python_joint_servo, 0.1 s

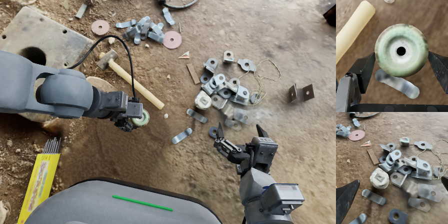R joints -114 74 27 122 11 -13 2, 295 -206 217, 80 12 -58, 15 -99 0, 101. L joints 6 -45 88 -100 -45 29 1, 272 93 69, 6 -33 -94, -98 -18 0, 67. Camera 198 -32 708, 18 4 -98, 21 -98 0
right.servo_j([-1.996, 1.286, 0.477, 2.128, 0.186, -0.229, 0.035])
right.gripper.move(0.101)
left.servo_j([0.110, -0.782, 1.535, -1.743, -0.783, 0.510, 0.022])
left.gripper.move(0.067)

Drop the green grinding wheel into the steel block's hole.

left.servo_j([0.065, -0.704, 1.556, -1.755, -0.752, 0.468, 0.084])
left.gripper.move(0.045)
